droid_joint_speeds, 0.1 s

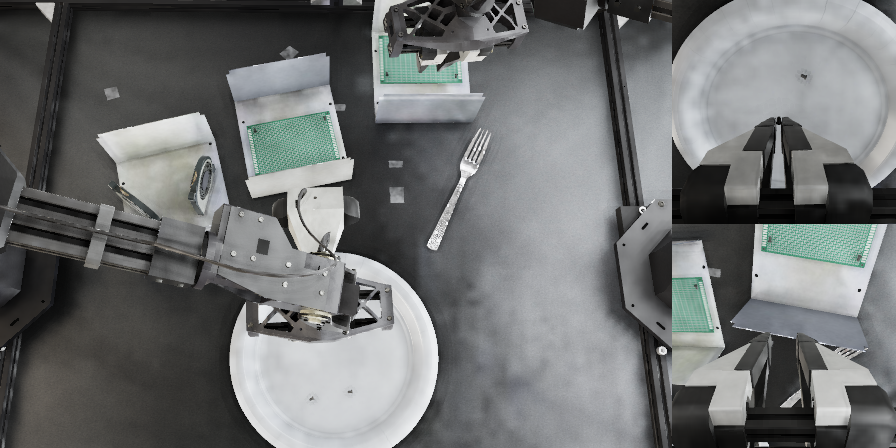R joints -36 9 10 1 61 45, 245 -112 130, 7 14 -99, 17 -98 -13, 19. L joints -9 24 1 0 67 -101, -64 22 71, 0 2 -100, 5 -100 -2, 3. Camera -161 11 788, 29 -1 -96, 0 -100 1

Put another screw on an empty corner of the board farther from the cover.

[0.12, -0.12, 0.13, -0.01, 0.04, -0.03, 0.70, 0.03, -0.22, 0.22, -0.03, -0.03, 0.03, 1.00]
